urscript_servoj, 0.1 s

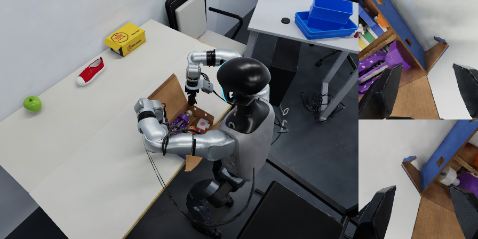R joints -98 -45 77 23 -40 -83 44, 281 -104 93, -1 0 -100, -58 82 1, 60. L joints -95 57 -78 16 33 -82 -49, 268 138 93, -1 0 -100, 49 87 -1, 59. Camera -145 516 958, 37 -46 -81, -78 -63 0
servoj([-1.7175, -0.7898, 1.3483, 0.4052, -0.6899, -1.4527, 0.7693]) # right
rq_move(63) # right
servoj([-1.6588, 0.9942, -1.3691, 0.2831, 0.5697, -1.4263, -0.8514]) # left
rq_move(66) # left

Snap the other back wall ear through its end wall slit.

servoj([-1.6853, -0.8005, 1.3859, 0.3649, -0.6643, -1.3590, 0.8039]) # right
servoj([-1.5908, 0.9777, -1.3250, 0.2802, 0.6432, -1.4057, -0.8294]) # left
rq_move(62) # left
